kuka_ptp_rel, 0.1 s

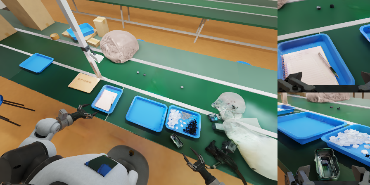R joints -94 51 56 76 28 16 -78, 326 -397 70, 58 74 -32, 78 -62 -1, 72. L joints 129 -72 -75 -135 -27 30 30, 300 360 175, 79 -17 -58, -23 -97 -3, 102. Camera 171 -101 922, 46 23 -86, 42 -91 -2

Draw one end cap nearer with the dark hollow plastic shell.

R: PTP_REL {A1 0.89, A2 -1.73, A3 -3.43, A4 -2.15, A5 2.92, A6 2.67, A7 0.29}
R: GRIP(71.6)
